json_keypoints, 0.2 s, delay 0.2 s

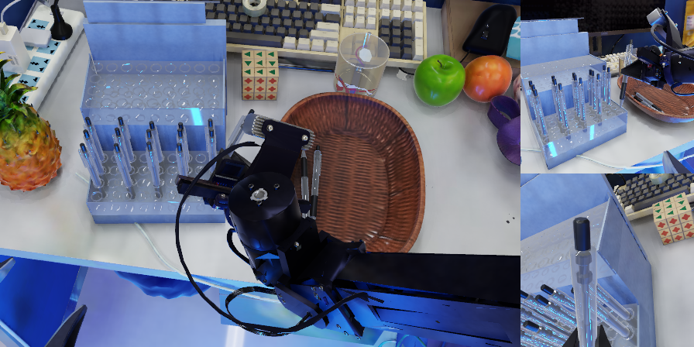R 398 1 147, 91 29 -31, 10 -86 -50, 9. L 216 185 185, 83 -55 -2, -55 -83 -1, 88. Camera -3 -1 724, 55 -5 -83, -4 -100 4
{"right": {"points": [289.3, -32.9, 184.3, 396.6, 13.9, 154.2, 399.5, -11.0, 139.8]}, "left": {"points": [115.9, 251.8, 187.5, 185.9, 140.4, 185.1, 245.7, 230.2, 185.7]}}

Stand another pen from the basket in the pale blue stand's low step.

{"right": {"points": [288.0, -22.1, 171.1, 400.1, 18.2, 153.4, 404.5, -0.8, 148.9]}, "left": {"points": [115.9, 251.8, 187.7, 185.9, 140.4, 185.3, 245.6, 230.1, 186.0]}}
